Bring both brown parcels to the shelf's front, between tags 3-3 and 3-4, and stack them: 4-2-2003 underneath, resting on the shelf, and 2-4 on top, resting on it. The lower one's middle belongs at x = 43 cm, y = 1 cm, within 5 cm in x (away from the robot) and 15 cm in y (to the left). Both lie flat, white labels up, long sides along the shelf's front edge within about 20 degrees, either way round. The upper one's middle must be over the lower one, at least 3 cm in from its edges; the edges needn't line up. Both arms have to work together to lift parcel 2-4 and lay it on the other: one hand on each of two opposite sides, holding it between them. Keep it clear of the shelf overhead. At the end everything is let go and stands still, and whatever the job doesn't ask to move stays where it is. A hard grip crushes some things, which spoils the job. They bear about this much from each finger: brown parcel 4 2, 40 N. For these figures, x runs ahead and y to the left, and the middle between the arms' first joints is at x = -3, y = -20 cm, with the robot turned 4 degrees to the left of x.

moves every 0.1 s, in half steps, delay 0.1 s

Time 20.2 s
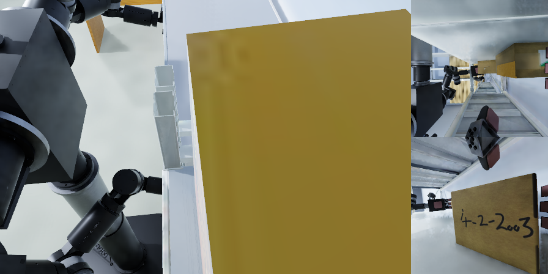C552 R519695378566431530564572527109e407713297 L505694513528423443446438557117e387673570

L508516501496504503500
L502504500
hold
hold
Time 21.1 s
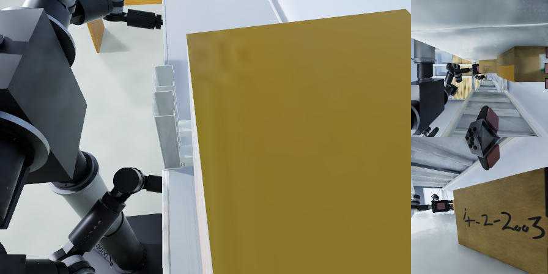C552 R519695381565431532563572528102e408712297 L506697513529422444449438560117e390677567

R479502558500476498500
R466500560500472500500
R457500553500472500500
R450498546502470500500
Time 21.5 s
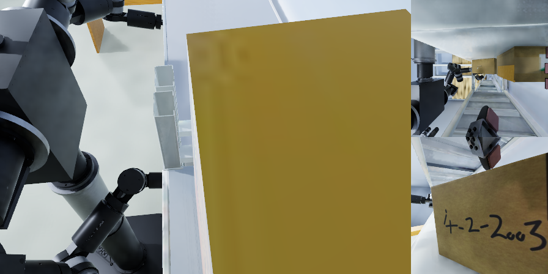C552 R513695394558431543557572539097e410713295 L506697513529422444449438560117e390677567

R447502540500468500500
R447500536500468500500
R448500532500470500500
R446500530500470500500
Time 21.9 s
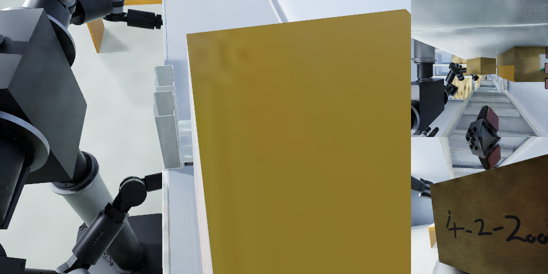C552 R501695403546431556546572552097e414714288 L506697513529422444449438560117e390677567

R457500523500476500500
R468500514500482500500
R473494489504488499507
R476488465506494497507
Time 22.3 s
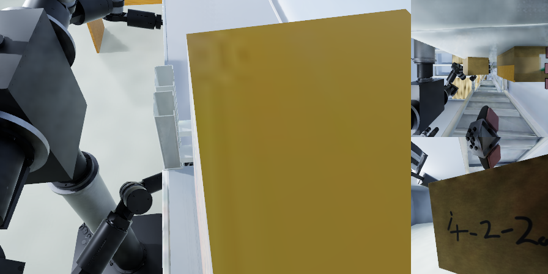C552 R493695407537431562537572559097e419714281 L506697513529422444449438560117e390677567

R461496437504500499509
R446500417502504498507
R440504410498510498506
R438506410496516498500
